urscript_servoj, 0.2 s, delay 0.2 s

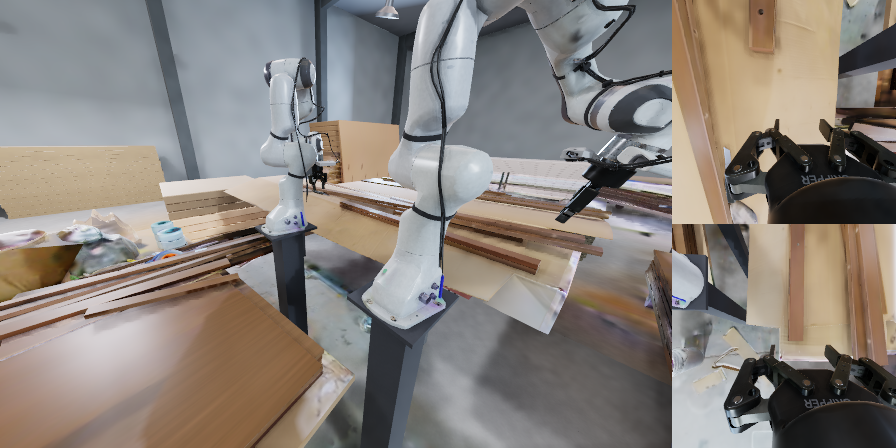R joints -21 -5 -17 -136 17 119 42, 380 -550 536, 2 34 -94, 100 -1 2, 87. L joints 39 -2 -2 -151 -9 144 -51, 336 567 440, 1 -11 -99, -100 -7 0, 71. Camera -492 -571 737, 61 71 -36, 76 -65 1
servoj([-0.3668, -0.0883, -0.2949, -2.3746, 0.2942, 2.0805, 0.7273]) # right
rq_move(5) # right
servoj([0.6800, -0.0403, -0.0353, -2.6270, -0.1562, 2.5158, -0.8814]) # left
rq_move(50) # left

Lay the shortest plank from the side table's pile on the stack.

servoj([-0.3684, -0.1848, -0.2884, -2.3970, 0.2596, 2.0136, 0.7914]) # right
rq_move(4) # right
servoj([0.7831, -0.2004, 0.0219, -2.7440, 0.0130, 2.5337, -0.9537]) # left
rq_move(51) # left
